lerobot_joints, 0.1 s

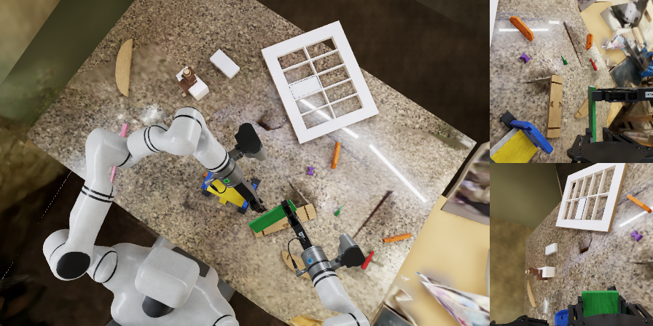R joints -1 46 -73 -122 -66 -56 236, 332 -177 231, 49 60 -63, -19 -64 -75, 53. L joints -90 -85 98 61 76 95 151, 305 -98 266, -17 -62 -76, -50 -61 61, 22. Camera 292 -54 1163, 10 5 -99, 48 -88 1
{"right_j1.pos": -0.8, "right_j2.pos": 46.2, "right_j3.pos": -72.9, "right_j4.pos": -122.4, "right_j5.pos": -66.2, "right_j6.pos": -56.1, "right_j7.pos": 236.1, "right_grip.pos": 86, "left_j1.pos": -89.6, "left_j2.pos": -85.1, "left_j3.pos": 98.1, "left_j4.pos": 61.3, "left_j5.pos": 75.5, "left_j6.pos": 95.5, "left_j7.pos": 150.6, "left_grip.pos": 35}

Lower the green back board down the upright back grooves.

{"right_j1.pos": -1.6, "right_j2.pos": 46.3, "right_j3.pos": -72.2, "right_j4.pos": -123.7, "right_j5.pos": -66.7, "right_j6.pos": -55.1, "right_j7.pos": 237.0, "right_grip.pos": 21, "left_j1.pos": -89.6, "left_j2.pos": -85.4, "left_j3.pos": 97.6, "left_j4.pos": 60.5, "left_j5.pos": 75.2, "left_j6.pos": 95.5, "left_j7.pos": 152.1, "left_grip.pos": 35}
